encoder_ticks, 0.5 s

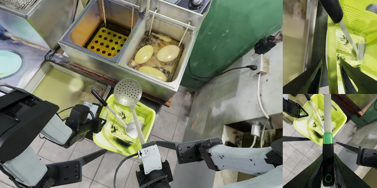R joints 105 85 55 -63 23 96, 5 -64 268, 40 5 -92, 17 -99 2, 26. L joints -31 121 16 42 14 -14, 201 135 70, 26 -43 -86, -38 -87 32, 43. Camera 88 -12 801, 30 -11 -95, -14 -99 7
3248,3019,2674,1330,2314,3140,26,1700,3419,2224,2526,2207,1884,43

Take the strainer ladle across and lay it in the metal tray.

3248,3019,2674,1330,2314,3140,0,1653,2942,2394,1789,2127,1765,44
